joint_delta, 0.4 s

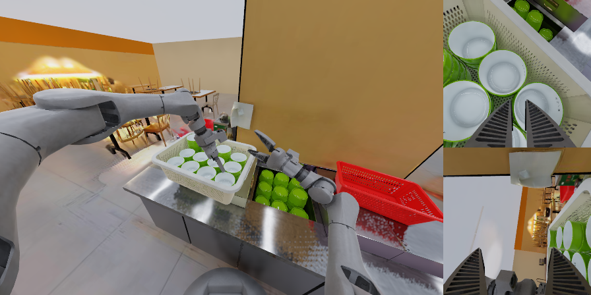R joints -46 -1 30 -96 109 -71 -10, 608 -138 405, 72 66 20, 19 9 -98, 119. L joints -45 33 98 -82 -61 59 -45, 566 20 261, 0 -38 -92, -93 -34 14, 24. Base. Camera 52 24 729, 84 0 -54, 0 -100 0

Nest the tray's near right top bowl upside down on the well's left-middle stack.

L505500501502504495502501 B500500500
